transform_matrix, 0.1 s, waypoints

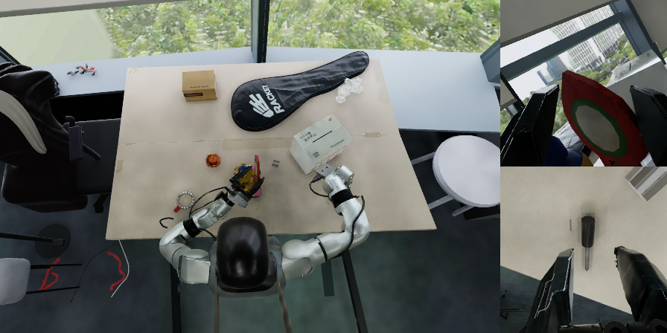R 224 -331 64, -11 -8 -99, 59 -81 0, 33. L 275 -45 191, 57 -75 33, -54 -65 -54, 54. Camera 3 -15 1039, 33 -2 -94, -6 -100 0
right matrix: 0.802 0.588 -0.108 0.224 0.582 -0.809 -0.083 -0.331 -0.136 0.004 -0.991 0.064; gripper: 0.033
left matrix: -0.619 -0.539 0.572 0.275 -0.130 -0.647 -0.751 -0.045 0.775 -0.539 0.330 0.191; gripper: 0.054

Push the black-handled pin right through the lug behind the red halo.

right matrix: 0.800 0.591 -0.105 0.217 0.586 -0.806 -0.076 -0.334 -0.130 0.000 -0.992 0.017; gripper: 0.032
left matrix: -0.618 -0.538 0.573 0.274 -0.130 -0.649 -0.749 -0.041 0.775 -0.538 0.331 0.191
